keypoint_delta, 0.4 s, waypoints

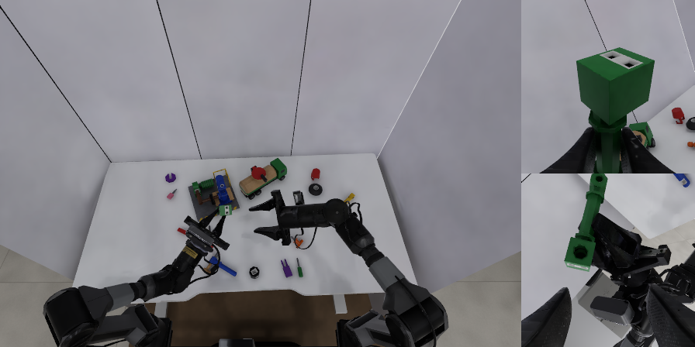R -13 727 342, -89 43 14, 21 66 -72, 54. L -121 788 390, 51 -6 86, 80 39 -45, 18. Camera 1071, 0 83 56, 100 1 0

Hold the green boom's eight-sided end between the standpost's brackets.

R476509520498495493486474485 L500503498488495506517509490
